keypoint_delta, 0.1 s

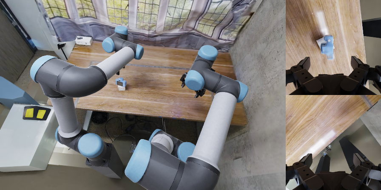R 281 751 494, 0 100 -1, 67 -1 -74, 85. L -136 878 745, -9 96 -25, -33 -26 -91, 85. Camera 1067, 2 85 53, 100 -2 0

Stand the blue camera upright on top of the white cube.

done
